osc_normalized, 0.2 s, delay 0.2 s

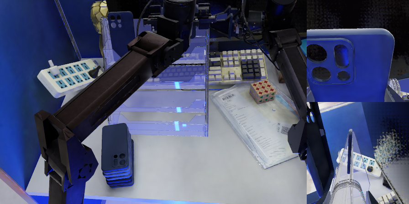R 577 -31 301, 6 100 4, 95 -4 -30, 41. L 540 38 368, 98 -3 -19, -3 -100 -1, 71. Camera -121 2 766, 65 15 -74, 9 -99 -12

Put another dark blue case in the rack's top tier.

[0.000, 0.000, 0.000, 0.000, 0.000, 0.000, 0.42, 0.027, -0.007, -0.029, 0.000, 0.000, 0.000, -0.33]
